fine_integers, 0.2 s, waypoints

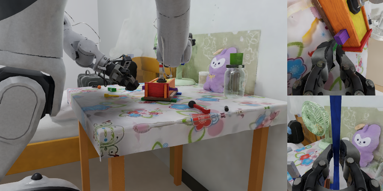R 534 -15 246, 67 72 19, 74 -68 -2, 12. L 340 52 58, 75 -39 -53, 13 -70 70, 0. Camera -22 -813 207, 41 89 -20, 91 -42 0
53369,-1513,24574,-15412,-6525,-18546,1217,34033,5155,5792,22289,5605,9487,0

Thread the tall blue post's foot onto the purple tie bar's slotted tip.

53163,-3680,17689,-16347,-7188,-17932,0,34803,4802,5056,22307,5531,9535,0
